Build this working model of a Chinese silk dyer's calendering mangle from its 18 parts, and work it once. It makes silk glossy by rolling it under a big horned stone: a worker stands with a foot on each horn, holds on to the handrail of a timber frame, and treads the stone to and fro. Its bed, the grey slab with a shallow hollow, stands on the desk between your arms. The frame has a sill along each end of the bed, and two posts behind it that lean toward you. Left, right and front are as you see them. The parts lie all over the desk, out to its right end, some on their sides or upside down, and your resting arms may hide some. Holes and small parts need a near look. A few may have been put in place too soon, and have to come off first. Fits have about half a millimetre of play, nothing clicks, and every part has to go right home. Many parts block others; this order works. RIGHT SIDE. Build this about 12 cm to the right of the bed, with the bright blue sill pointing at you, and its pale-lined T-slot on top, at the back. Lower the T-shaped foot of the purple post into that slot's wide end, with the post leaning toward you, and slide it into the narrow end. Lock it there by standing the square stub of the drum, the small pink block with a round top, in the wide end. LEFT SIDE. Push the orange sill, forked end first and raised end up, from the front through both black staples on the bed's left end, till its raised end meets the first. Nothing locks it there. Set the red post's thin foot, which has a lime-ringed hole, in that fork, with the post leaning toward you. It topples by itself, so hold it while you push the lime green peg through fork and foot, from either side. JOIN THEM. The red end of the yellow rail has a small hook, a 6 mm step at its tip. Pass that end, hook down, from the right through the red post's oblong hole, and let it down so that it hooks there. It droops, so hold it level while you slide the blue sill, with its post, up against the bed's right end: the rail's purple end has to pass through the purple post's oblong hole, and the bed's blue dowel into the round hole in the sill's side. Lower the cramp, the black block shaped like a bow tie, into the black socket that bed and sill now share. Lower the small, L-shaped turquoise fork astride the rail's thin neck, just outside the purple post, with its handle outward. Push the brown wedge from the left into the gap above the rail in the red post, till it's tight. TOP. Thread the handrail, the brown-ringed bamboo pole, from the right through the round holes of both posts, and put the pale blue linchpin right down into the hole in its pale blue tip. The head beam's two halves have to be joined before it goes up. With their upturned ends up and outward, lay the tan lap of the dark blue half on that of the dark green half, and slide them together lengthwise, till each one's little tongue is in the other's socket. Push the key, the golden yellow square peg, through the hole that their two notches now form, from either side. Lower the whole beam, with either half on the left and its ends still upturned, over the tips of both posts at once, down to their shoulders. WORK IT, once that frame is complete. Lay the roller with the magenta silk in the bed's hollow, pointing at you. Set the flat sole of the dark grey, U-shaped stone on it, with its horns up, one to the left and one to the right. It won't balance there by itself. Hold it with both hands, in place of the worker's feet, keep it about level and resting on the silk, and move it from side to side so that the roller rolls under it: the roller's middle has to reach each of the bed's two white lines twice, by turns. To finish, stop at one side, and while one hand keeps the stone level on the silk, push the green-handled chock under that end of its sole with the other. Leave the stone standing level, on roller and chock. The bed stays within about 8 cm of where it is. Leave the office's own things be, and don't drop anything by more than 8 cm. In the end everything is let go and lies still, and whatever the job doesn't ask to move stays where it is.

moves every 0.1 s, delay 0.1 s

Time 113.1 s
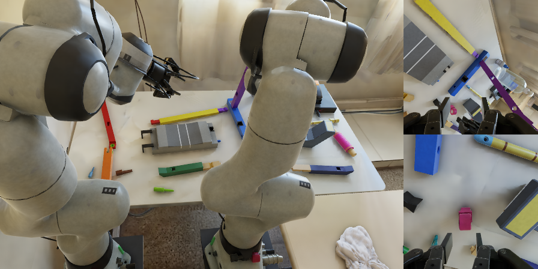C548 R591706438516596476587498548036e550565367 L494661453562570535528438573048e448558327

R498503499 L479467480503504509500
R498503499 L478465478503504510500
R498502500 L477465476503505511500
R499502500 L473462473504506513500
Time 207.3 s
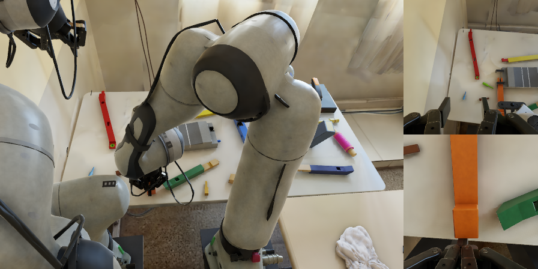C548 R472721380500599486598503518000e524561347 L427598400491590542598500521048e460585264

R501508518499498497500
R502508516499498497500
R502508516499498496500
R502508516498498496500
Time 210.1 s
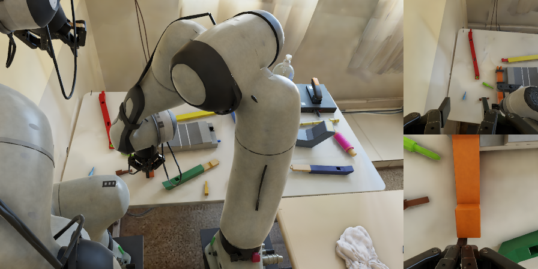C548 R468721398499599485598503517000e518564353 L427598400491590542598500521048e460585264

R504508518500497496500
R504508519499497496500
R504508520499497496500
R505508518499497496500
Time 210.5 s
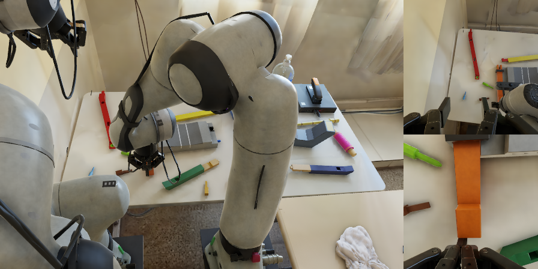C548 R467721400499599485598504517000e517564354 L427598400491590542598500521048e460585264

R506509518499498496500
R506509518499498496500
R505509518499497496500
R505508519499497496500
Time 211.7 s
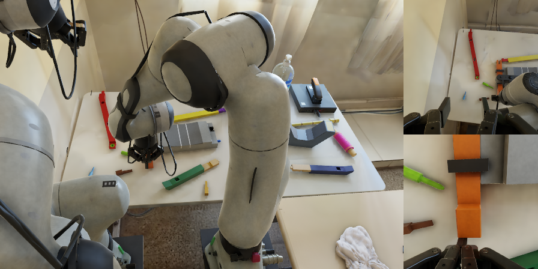C548 R465721408499599485598504517000e514566357 L427598400491590542598500521048e460585264

R506509517499497496500
R506509517499497496500
R505509518499498496500
R505509519499498496500
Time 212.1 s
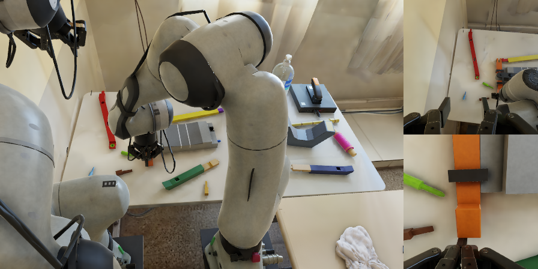C548 R465721411499599485598504517000e513567358 L427598400491590542598500521048e460585264

R505509519499497496500
R506509517499497496500
R506509517499497496500
R506509517499497496500
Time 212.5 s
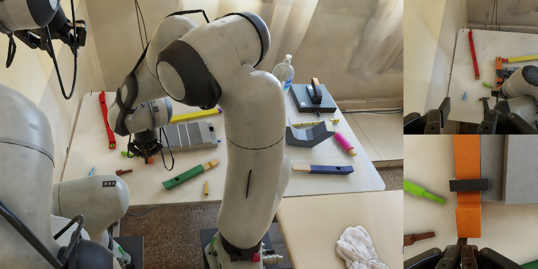C548 R464721413499599485598504517000e512567359 L427598400491590542598500521048e460585264

R506509518499498496500
R506509519499498496500
R506509519499498496500
R506509516499497496500
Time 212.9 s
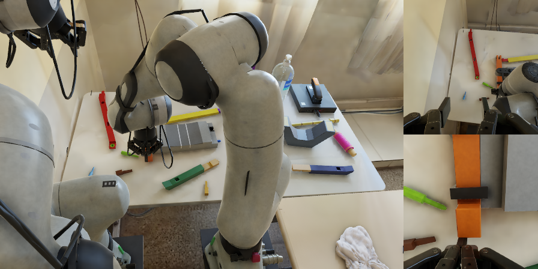C548 R464721416499599485598504517000e512568360 L427598400491590542598500521048e460585264

R507509513499497496500
R507509510499497496500
R508509509499497496500
R508509509499497496500
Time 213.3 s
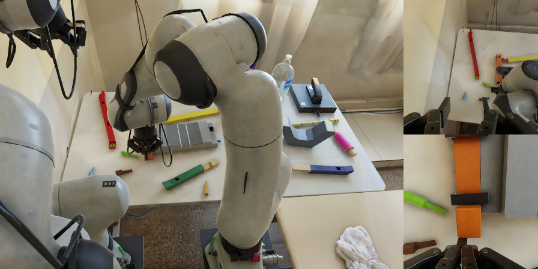C548 R464721417499599485598504517000e511569361 L427598400491590542598500521048e460585264

R508509509499497496500
R507508508499498496500
R505506508500499497500
R503504508
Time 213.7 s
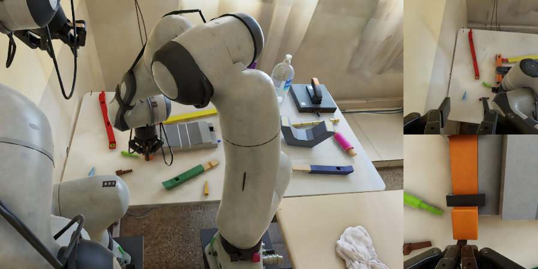C548 R465722418501599483598502519000e510570362 L427598400491590542598500521048e460585264

R502502508
R501501508
R501501508
R501501508
R502498503
R503496498
R504476494
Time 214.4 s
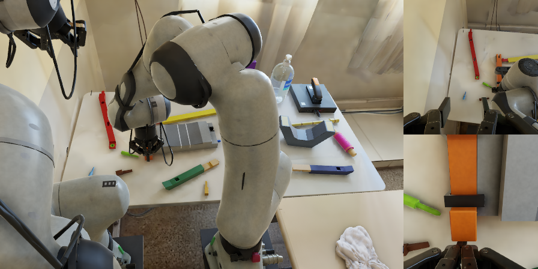C548 R465723417502598483598501520000e510570362 L427598400491590542598500521048e460585264

R504457490502500500500
R501447491502493502500
R496443491502486505500
R493453491501480507540
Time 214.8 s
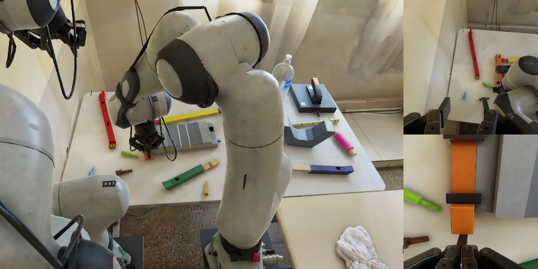C548 R466717419505599484597499525000e513568361 L427598400491590542598500521048e460585264

R493468490500476507540
R494480490500474506540
R494487491500473505540
R493488493501473505540
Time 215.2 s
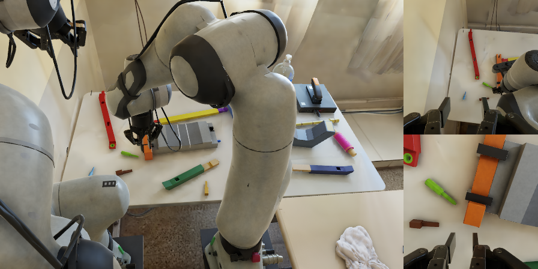C548 R464708420502599486588505547033e518565357 L427598400491590542598500521048e460585264

R490487494501473506530
R489487496501473506518
R488487498501472506505
R488488501501472505500
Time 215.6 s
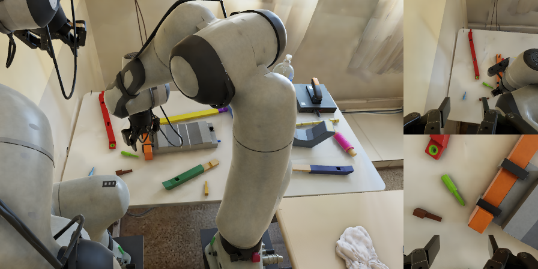C548 R461707421501599488571508570069e518565357 L427598400491590542598500521048e460585264

R488489502501472505500
R487491503501473504500
R486493504501473504500
R485495506501473503500
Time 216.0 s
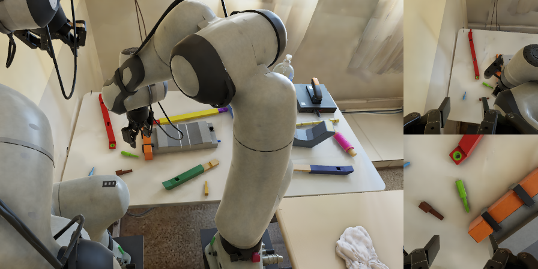C548 R458704424499599490548509587070e518565358 L427598400491590542598500521048e460585264

R485496508501472503500
R484498509501473502500
R485498508500476502500
R486499506500480501500
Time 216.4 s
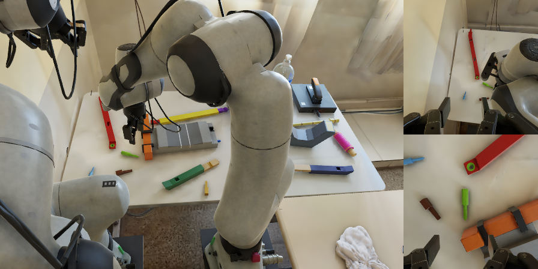C548 R455703428498600491521509597070e517566359 L427598400491590542598500521048e460585264

R488499504500484501500
R489498503500486501500
R490498501500488501500
R491497501500488501500
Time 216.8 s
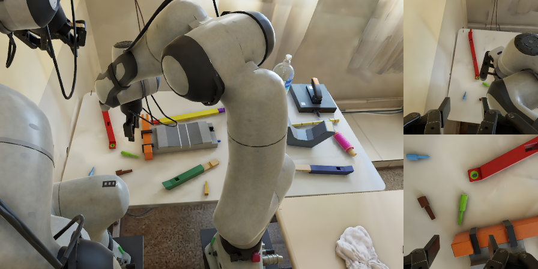C548 R452703431498600492505508600070e514567362 L427598400491590542598500521048e460585264

R491497501500488501500
R492497499499491501500
R494498496499495500500
R495498494
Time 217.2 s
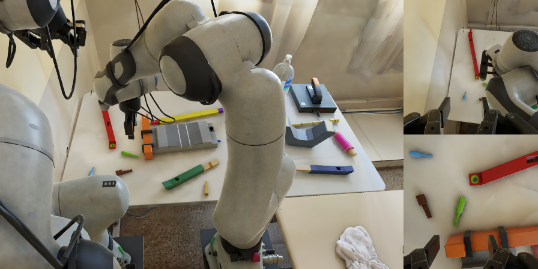C548 R450703433498600493495507600070e514568363 L427598400491590542598500521048e460585264

R496498493
R496498493
R497498493
R497498494
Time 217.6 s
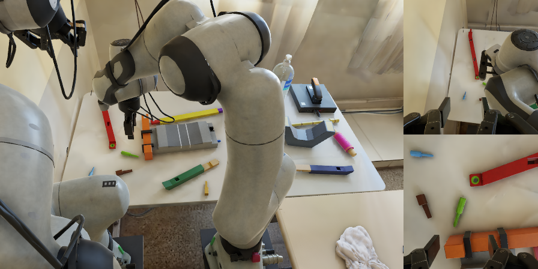C548 R450703433498600492494508599070e513568363 L427598400491590542598500521048e460585264

R499498496
R500498498
R501498499
R501498499
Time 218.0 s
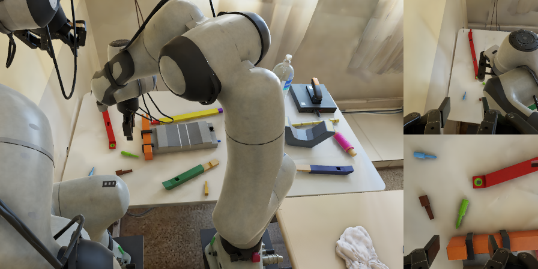C548 R449703432498600492493508599070e513568363 L427598400491590542598500521048e460585264

R501498499
R500498499
R500498499
R500498499
R500498499
R500498499
R500498499
R501498499
R501498499
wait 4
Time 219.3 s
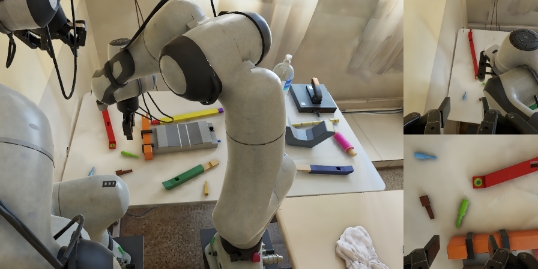C548 R449702432498600492493508599070e514568363 L427598400491590542598500521048e460585264

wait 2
R496500505501492501500
R491500511501484502500
R486499516501476503500
R482499522502472503500
R480502525502470503500
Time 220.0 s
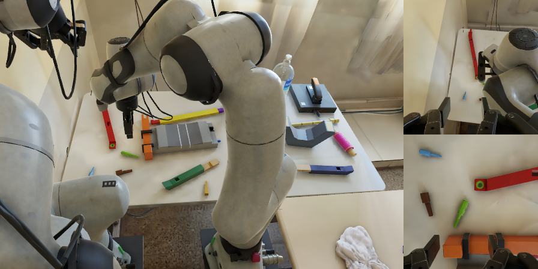C548 R448701433498600493479507598070e514568363 L427598400491590542598500521048e460585264

R478506527501470502500
R477511528501470502500
R476513528501470501500
R475515528501470501500
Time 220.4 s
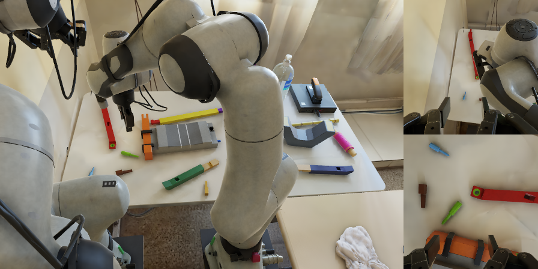C548 R444698439497600495453503588070e512570366 L427598400491590542598500521048e460585264

R475515528501469501500
R475516528501469501500
R475516528501469501500
R474518527500470501500
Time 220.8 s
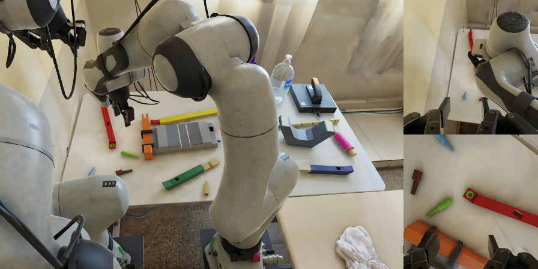C548 R439699445497600496430501571070e509573370 L427598400491590542598500521048e460585264

R474519527500470500500
R473520527500470500500
R472521527501469500500
R472522526501469500500
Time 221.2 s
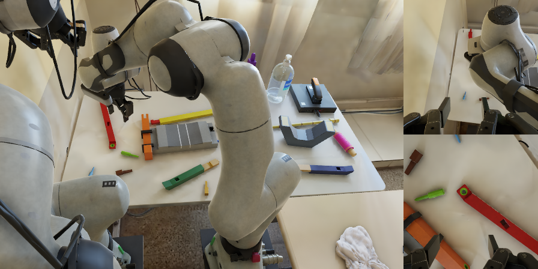C548 R434701451498600497412500548070e506578375 L427598400491590542598500521048e460585264

R472523526500469500500
R472525525500469500500
R472525526500469500500
R471526526500470500500
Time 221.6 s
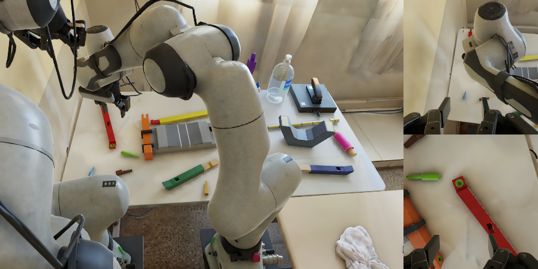C548 R428703456499600499402499521070e503584380 L427598400491590542598500521048e460585264

R471527525499470500500
R476523519499478500500
R478523518499479500500
R479522516499480500500
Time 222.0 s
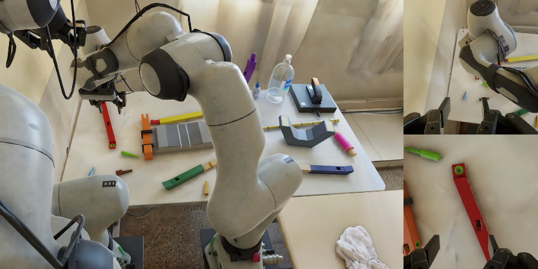C548 R423706462500600500400500496070e500590385 L427598400491590542598500521048e460585264

R480521515499480500500
R482519512499485501500
R484519511499486501500
R485519509499487501500
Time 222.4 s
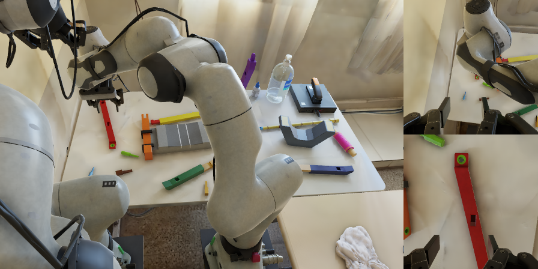C548 R420708465500600501402501482070e498595387 L427598400491590542598500521048e460585264

R485519509498487500500
R485519509498487500500
R485520509498486500500
R485520509499487501500e497528517
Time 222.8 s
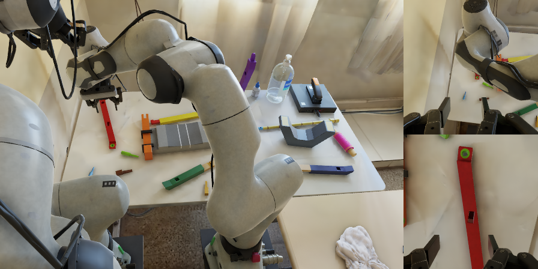C548 R418709467501600501404501472070e498598389 L427598400491590542598500521048e460585264

R487519506499490501500e498525515
R489518504498493501500
R491516503497496501500
R492515502498496501500
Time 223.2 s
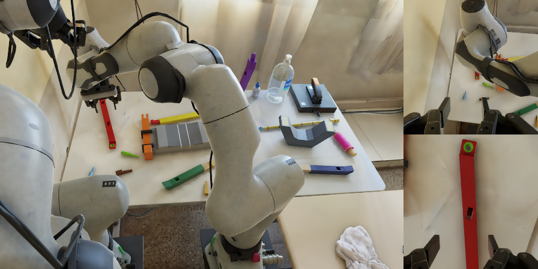C548 R417710469501600502406502466070e498600391 L427598400491590542598500521048e460585264

R491515501498496501500
R491516500498496501500
R493515500498497501500
R495512501
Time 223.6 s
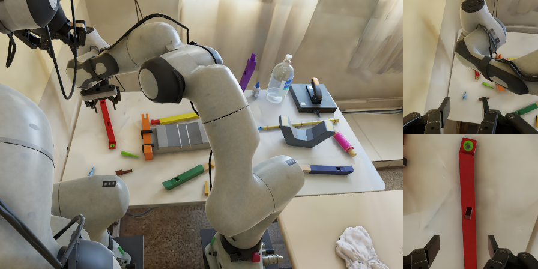C548 R416712469501600501407501464070e498602392 L427598400491590542598500521048e460585264

R497506501
R498501500
R499497499
R500496498
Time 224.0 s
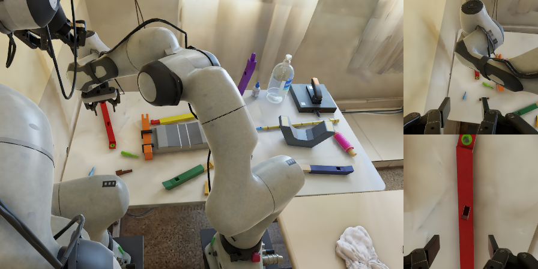C548 R414715470500600500407500463070e497605393 L427598400491590542598500521048e460585264

R501497497
R502498497
R502498497
R502498497
R502498497
R502498497
R502498497
R502498497
R502498497
R502498497
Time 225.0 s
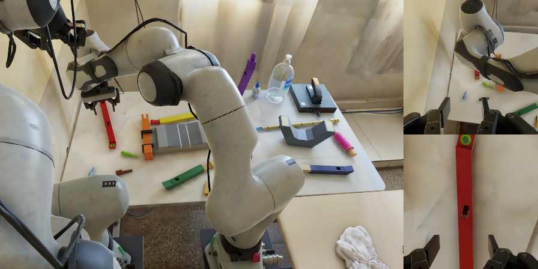C548 R414714470500600500407500463070e497605393 L427598400491590542598500521048e460585264

R501499498
hold
hold
hold
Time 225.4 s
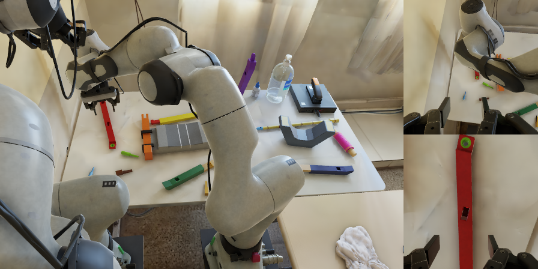C548 R414714469500600499407500463070e497604393 L427598400491590542598500521048e460585264

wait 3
R500512501
R500521501
R500527502
R497526504
R495526506
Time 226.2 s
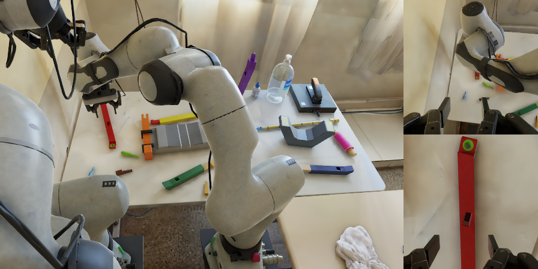C548 R416717468501600498407500463070e497605393 L427598400491590542598500521048e460585264

R494524506e500520510
R493522507e501520511
R493520507
R493518509
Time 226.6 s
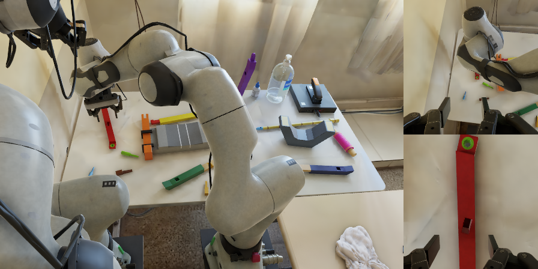C548 R416722467501600497407499463070e497607395 L427598400491590542598500521048e460585264

R493517510504500500500
R493517510504500500500
R492517510504500500500
R492515510504500500500
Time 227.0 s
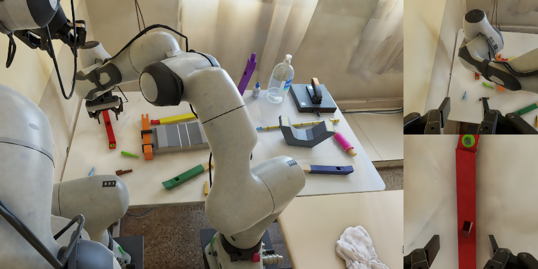C548 R417725467500600497407499462070e497608396 L427598400491590542598500521048e460585264

R492513510504500500500e501518509
R492510510504501500500e501516508
R492509510503501500500
R493508511503502500500
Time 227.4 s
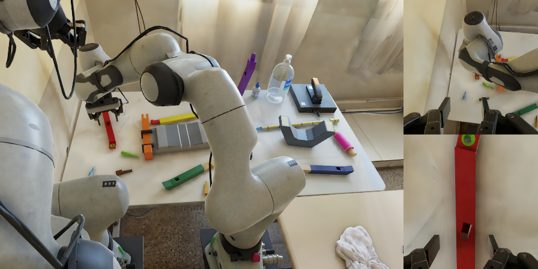C548 R416726466501600497408500462070e497609396 L427598400491590542598500521048e460585264

R494508511503502500500
R494508509
R495506507
R496503505
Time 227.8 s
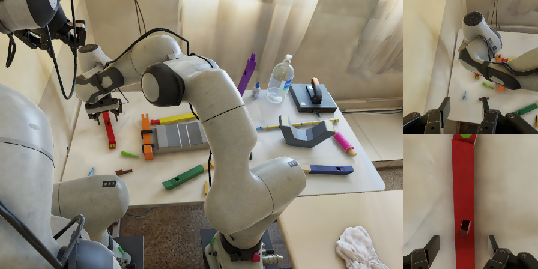C548 R415728468501600499407500463070e498611397 L427598400491590542598500521048e460585264

R498500503
R499498501
R501498499
R501498498
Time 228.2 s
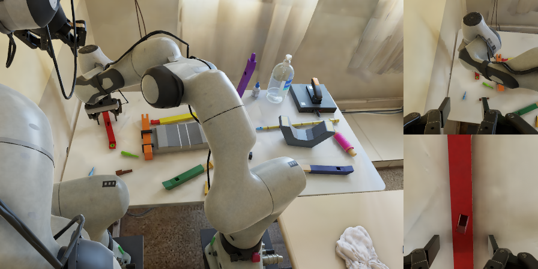C548 R414728470500600500407500463070e497614398 L427598400491590542598500521048e460585264

R502499498
R502499498
R502499498
R502499498
R502499498
R502499498
R502499498
R502499498
R502499498
R502499498
R502498499
R502498499
R502498499
R502498499500499500460
R501498500500499500460
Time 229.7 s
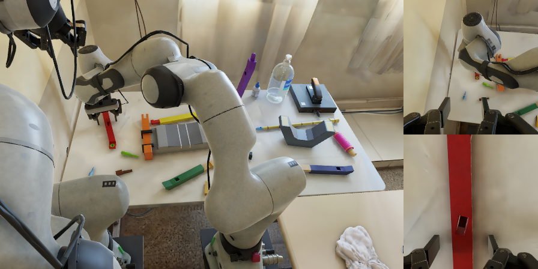C548 R414729469500600500407500463069e497613398 L427598400491590542598500521048e460585264

R501498500500500500460
R501499501500500500460
R501500501500500500464
R501501501500500500474
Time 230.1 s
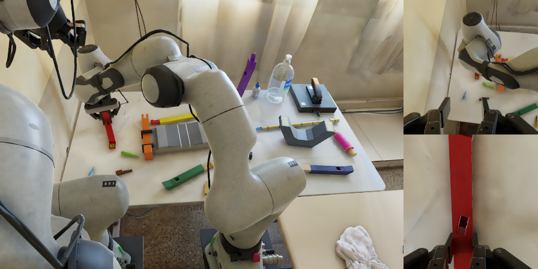C548 R415728469500600500407500463027e497613398 L427598400491590542598500521048e460585264

R501501501500500500474
R501501501500500500474
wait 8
R500497500
R500493500
R501479500500503501490
R501464501500506501490
R500464500499506501490
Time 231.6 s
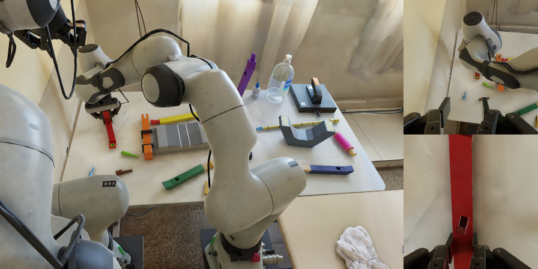C548 R415727470500600500407500464026e498612398 L427598400491590542598500521048e460585264

R501464498498512504490
R501469495497519506490
R501474494495525508490
R500475494495527510490
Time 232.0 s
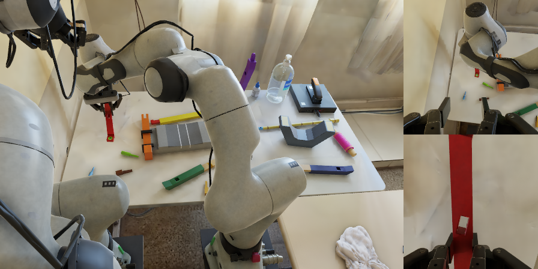C548 R417718472499600501403500475026e500606397 L427598400491590542598500521048e460585264

R499475496494528511490
R498474496494528511490
R498473496494529510490
R497472496494529510490
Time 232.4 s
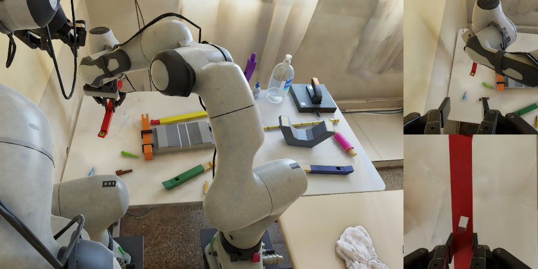C548 R420712473492600498400492501026e504601396 L427598400491590542598500521048e460585264

R496472496493529510490e517481497
R496472496493528510490e517482497
R496473497492528511490
R496473497491528511490
